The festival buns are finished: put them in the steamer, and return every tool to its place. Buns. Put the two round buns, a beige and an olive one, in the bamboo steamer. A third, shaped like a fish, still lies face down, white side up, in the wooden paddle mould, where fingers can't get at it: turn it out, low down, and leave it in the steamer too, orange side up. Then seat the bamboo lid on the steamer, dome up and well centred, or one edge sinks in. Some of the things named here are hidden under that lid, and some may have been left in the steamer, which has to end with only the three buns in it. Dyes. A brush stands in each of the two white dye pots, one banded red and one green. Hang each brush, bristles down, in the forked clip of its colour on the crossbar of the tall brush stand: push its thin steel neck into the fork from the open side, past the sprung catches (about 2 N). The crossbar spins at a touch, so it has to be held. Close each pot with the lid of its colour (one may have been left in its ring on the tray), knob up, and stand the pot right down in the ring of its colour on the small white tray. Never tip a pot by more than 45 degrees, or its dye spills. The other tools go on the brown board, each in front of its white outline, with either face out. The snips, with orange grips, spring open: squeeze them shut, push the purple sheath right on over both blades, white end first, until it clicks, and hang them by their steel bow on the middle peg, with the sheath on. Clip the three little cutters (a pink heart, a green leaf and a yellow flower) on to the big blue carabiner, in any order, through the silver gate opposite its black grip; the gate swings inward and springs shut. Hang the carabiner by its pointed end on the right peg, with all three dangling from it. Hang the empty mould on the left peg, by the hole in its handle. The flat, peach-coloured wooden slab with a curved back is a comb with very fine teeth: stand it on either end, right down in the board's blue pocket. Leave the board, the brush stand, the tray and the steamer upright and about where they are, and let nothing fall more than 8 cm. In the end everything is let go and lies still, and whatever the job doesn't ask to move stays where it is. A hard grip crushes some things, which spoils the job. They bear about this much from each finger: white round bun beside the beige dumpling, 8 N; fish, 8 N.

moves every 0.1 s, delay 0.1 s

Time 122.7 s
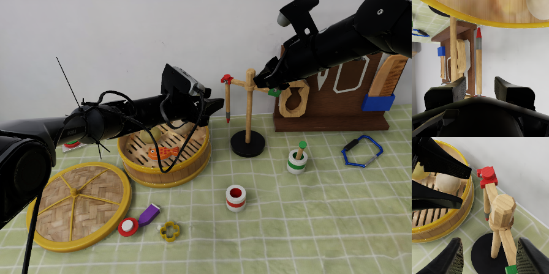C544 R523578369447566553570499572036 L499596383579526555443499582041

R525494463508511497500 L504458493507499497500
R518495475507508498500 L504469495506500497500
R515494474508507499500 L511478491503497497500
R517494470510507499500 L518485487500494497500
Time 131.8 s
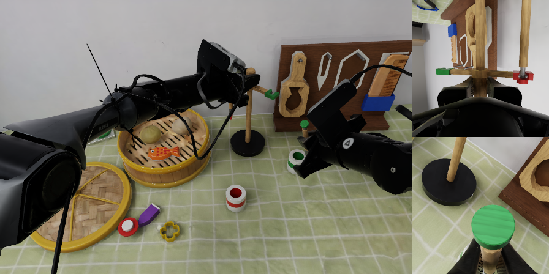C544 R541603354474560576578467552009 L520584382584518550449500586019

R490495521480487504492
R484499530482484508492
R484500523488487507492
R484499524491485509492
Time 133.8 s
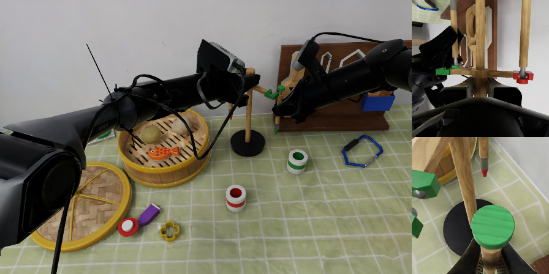C544 R531605377434566535547500588009 L520584382585518550449500586019

R490489495501497502492
R491490495501498502492
R491490495501498502492
R491490496501498502492
R493491497501498502492
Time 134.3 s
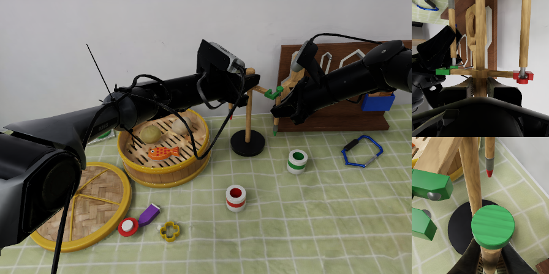C544 R530604376433566535547501588009 L520584382585518550449500586019

R496494498
R498496499
R499498499
hold
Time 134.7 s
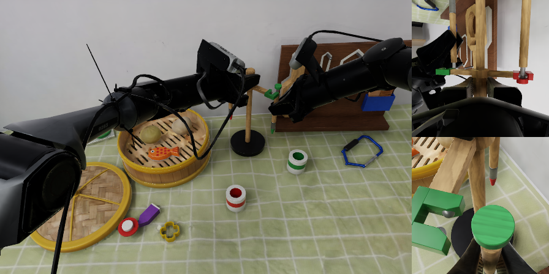C544 R529602376432564535546500589009 L520584382585518550449500586019

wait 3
R499499500
R498499499
R498500498
R498500498
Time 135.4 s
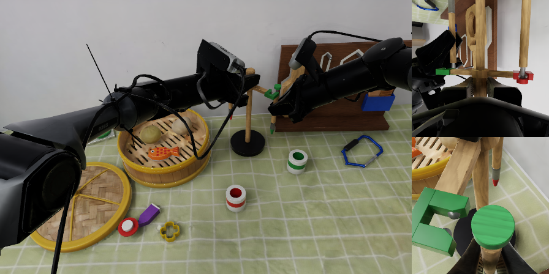C544 R528602376432564535545500589009 L520584382585518550449500586019

R498501498
R498503497
R498503497
R498504498
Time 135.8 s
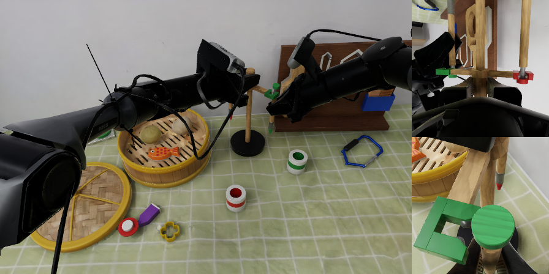C544 R527601375431564534545500589009 L520584382585518550449500586019

R499503498
R499503498
R498503497
R497503497
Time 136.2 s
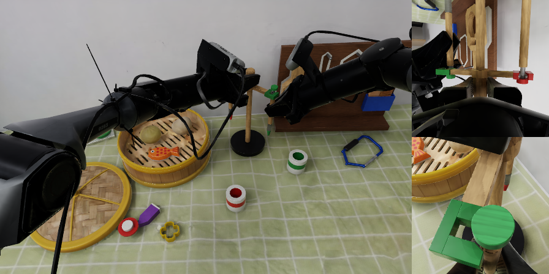C544 R526601374431564534544501590009 L520584382585518550449500586019

R497503496
R495503495
R494503494
R493504493
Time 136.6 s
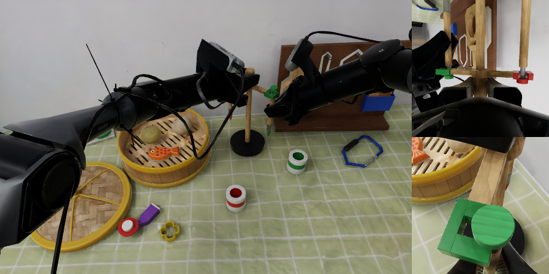C544 R526601373432564535546500589009 L520584382585518550449500586019

R492504491
R490504490
R492503492
R497503496
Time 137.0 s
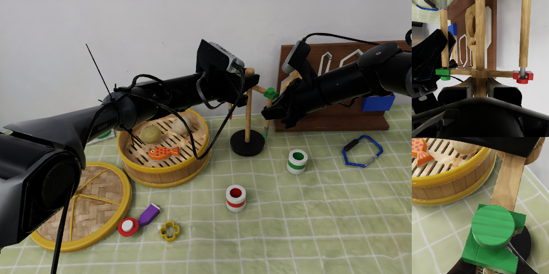C544 R524601372432564536546500589009 L520584382585518550449500586019

R497503496
R497503496
R497503496
R497503496
R497503496
R497503496
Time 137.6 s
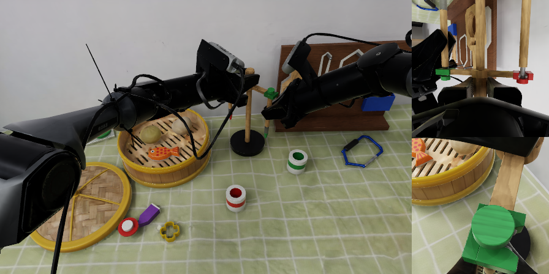C544 R525601372432564536547500588009 L520584382585518550449500586019

R497503497
R497503497
R497502497
R497502497
R497502497
R497502498
R498502498
R498502498
R498502498
R498501498
R498501498499499500526
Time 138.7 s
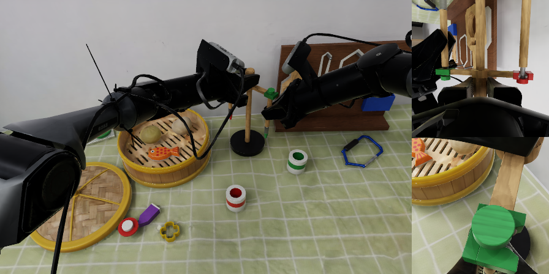C544 R525601372432564536547500588009 L520584382585518550449500586019

R498501498499499500526
R500501500500500500519
R509500508501504500500
R510499510501504500500
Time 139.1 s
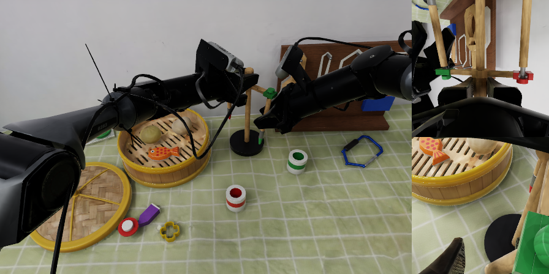C544 R521602368430564531542501591034 L519584382584518551449500586018

R510499510501504500500
R508499508501504500500
R517488502501503500500
R525479495
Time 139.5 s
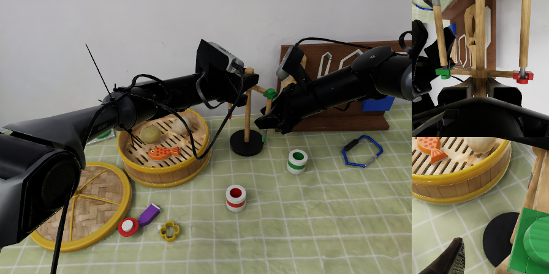C544 R522602369431565532543501590034 L519584382584518551449500586019

R532475484500503501500 L500500499499500500518
R533477475499503501500 L500500499499500500518
R532481470498502501500 L500500499500501500513
R521487477
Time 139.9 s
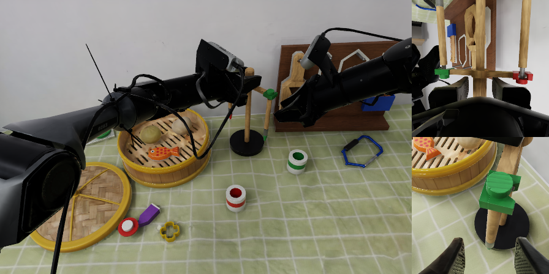C544 R532596365432564536548501588034 L519584382584518551448501586034

R520490475499502501500 L493497494
R522492471499504501500 L486494490
R527493466498506502500 L479491486
R521493475499505502500 L483489489
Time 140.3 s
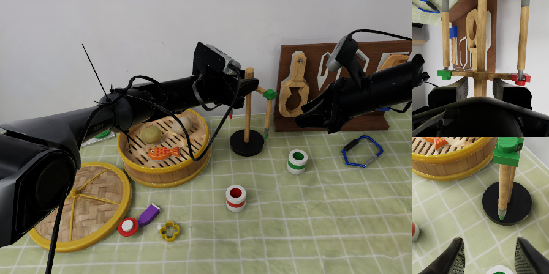C544 R540593357433564537551503586034 L517585381584520550448502586035

R521493475500506502500 L484488483501498501531
R522494471501506502500 L485488476499495501531
R527494466501508502500 L482488470498492502518
R521495476501506501500 L485489480499493502500
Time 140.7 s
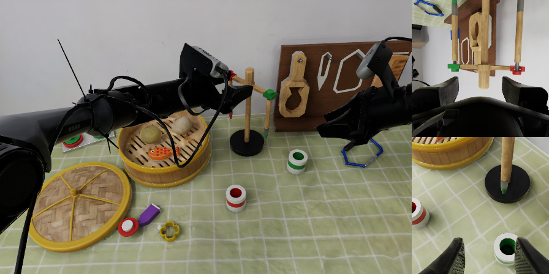C544 R548592348435564542558505581034 L511583374582522552446502584064

R521495476501507501500 L491493478499492503500
R523495473502509501500 L496496474498490505500
R528496467502511502500 L498498467497488507500
R521497476502508501500 L499497476498491505500
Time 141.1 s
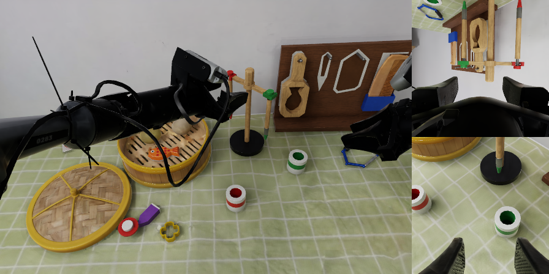C544 R556591340439563549566505575034 L508581366576528559438502578066

R521497476502509501500 L499498475497491506500
R523497473503511501500 L500500471496491508500
R527498468504514501500 L500502465495490510500
R526498469505514500500 L511509469493490512500
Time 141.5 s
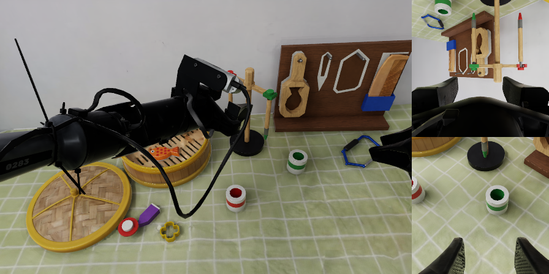C544 R565590331445561558575504566034 L508581357566536565430499572066

R524498471505514500500 L520516474490489514500
R515498481504509500500 L517515484492492511500
R506499490502504500500 L520514498493494508500
R500499496 L525518510493495507500
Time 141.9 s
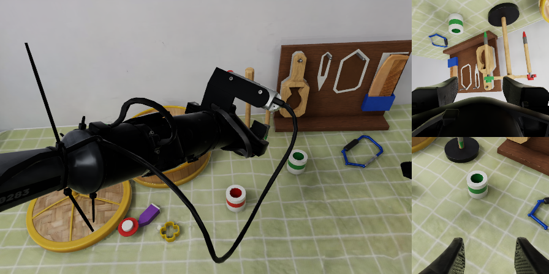C544 R572589324455558568584501555034 L514585348554550568424494565066

R498499497 L531524515491496508500
R497499497 L524518509493498506500
R497499497 L524518509493498505500
R498499498 L527518512494498504500
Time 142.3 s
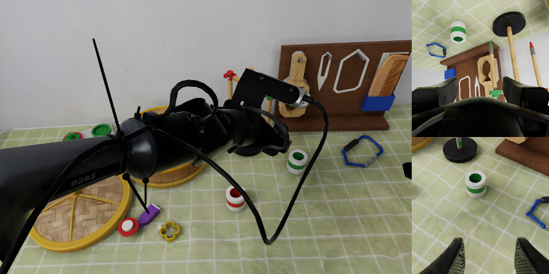C544 R572589323456558568584501554034 L522591352547559566421494562066

R498499498 L534521516493498504500
R498500499 L525517510495499503500
L523516509495500503500
L523515510495500502500
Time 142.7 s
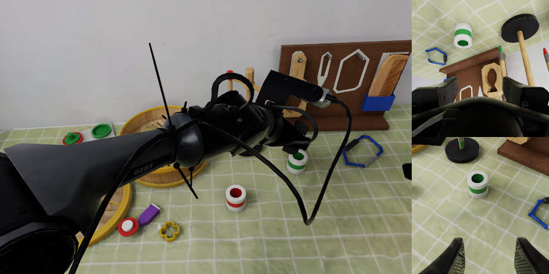C544 R572589323455558568584501555034 L530598356542565562420495560066

L525514511495500501500
L522514508495500501500
L517511506496500501500
L514508505
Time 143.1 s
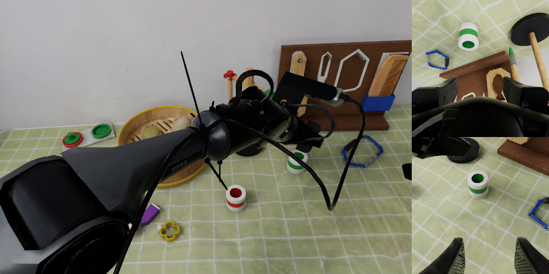C544 R572589323455558568584501555034 L537603359541570559420497559066

L512506504498501500500
L511505503
L511504503
L510504503499501499500
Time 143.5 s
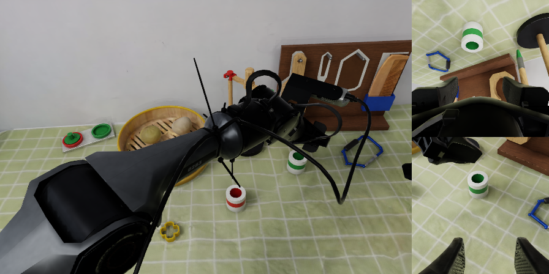C544 R572589323455558568584501555034 L540605361540571557419498559066

L510504503
L509503503
L507502502
L505500500
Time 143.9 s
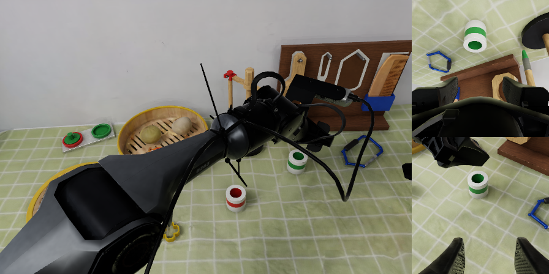C544 R572589323455558568584501555034 L542607362541572557419499559066

L504499499
L504498499
L503498500
L503498500
L502499500
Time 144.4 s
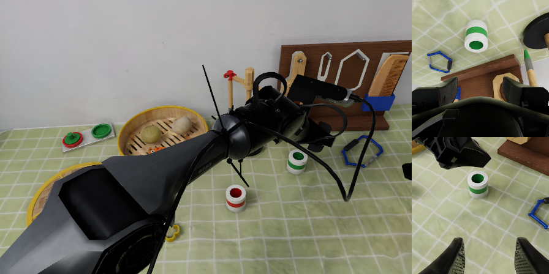C544 R572589323455558568584501555034 L543607362541572557419499559066

hold
hold
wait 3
L498513496
L496526493
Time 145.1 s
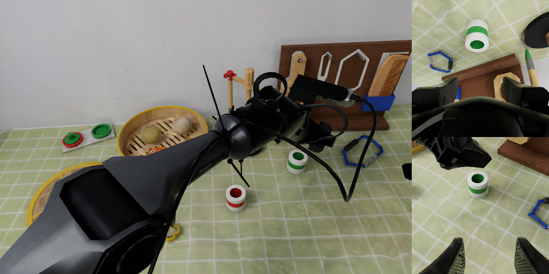C544 R572589323455558568584501555034 L543607362541572556420499560066

L496524493
L498520498
L501515502
L502517503
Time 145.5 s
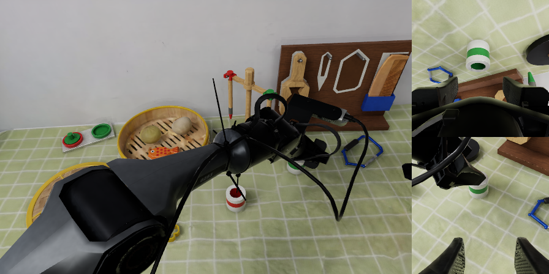C544 R572589323455558568584501555034 L542616360541572555420499560066

L501521502
L500521501
L500513501
L500510502
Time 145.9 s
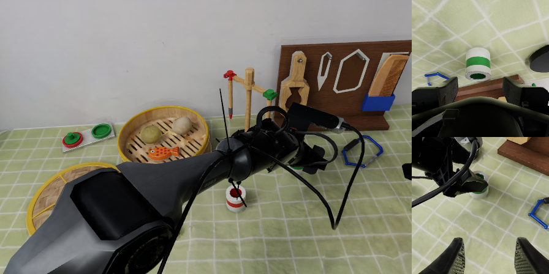C544 R572589323455558568584501555034 L543621360541572556420500560066

L501508502
L502509503
L502508504
L503506505
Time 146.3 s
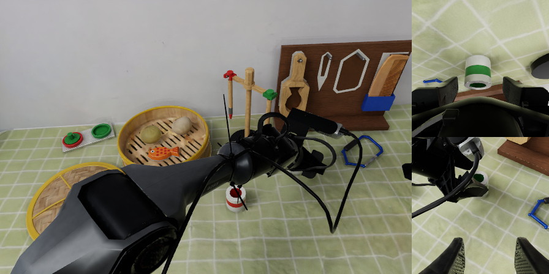C544 R572589323455558568584501555034 L543624360541572556420499560066

L503504505
L502502504
L501499503
L500498503
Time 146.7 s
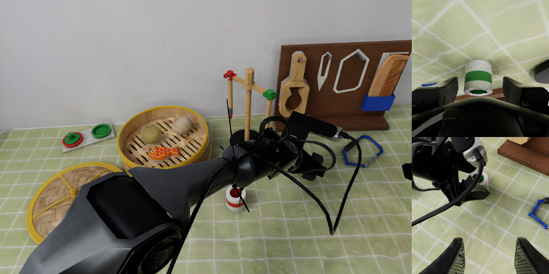C544 R572589323455558568584501555034 L543627361541573555420499560066

L500497503
L500497503501500499492
L500497503501500499492
L500498502500500500487
L500498502500500500491
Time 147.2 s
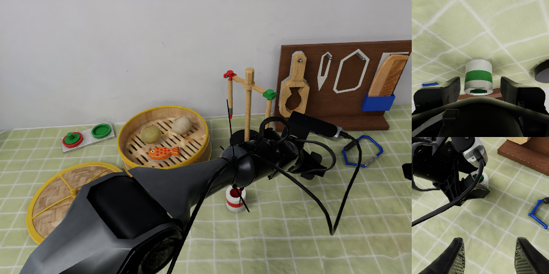C544 R572589323455558568584501555034 L544627361541572556420499560057

L500499501500500500495
hold
L499502499
L499502499
L499502499499500500492
L499502499499500500492
